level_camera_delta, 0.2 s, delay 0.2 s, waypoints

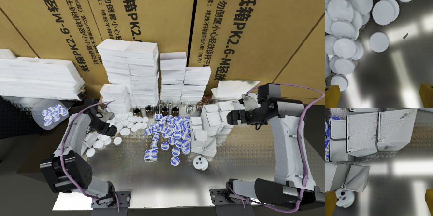R 362 519 372, -2 88 47, 100 1 2, 94. L -345 643 397, 4 98 21, 96 2 -29, 84. Camera 826, -2 75 66, 100 3 0

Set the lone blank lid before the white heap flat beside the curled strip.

L500560520484525506496
